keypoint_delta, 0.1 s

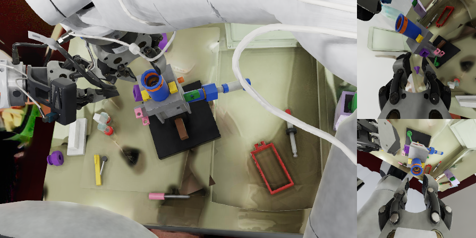R -181 522 280, -3 100 4, 85 0 52, 33. L -266 607 302, 86 49 14, -28 68 -67, 24. Camera 847, -21 92 34, 97 23 0

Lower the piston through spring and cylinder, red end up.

R501489501494500500502500505 L500500500499503496501497503
